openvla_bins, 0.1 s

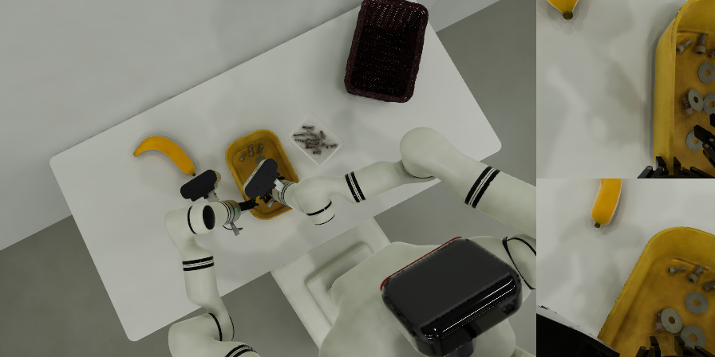R -6 21 970, -32 -9 94, 58 -80 12, 22. L -52 81 954, 29 1 96, 85 -47 -25, 9. Camera 1007, 0 -10 -99

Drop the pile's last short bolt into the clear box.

128 128 128 128 128 128 91 128 128 128 128 128 128 21
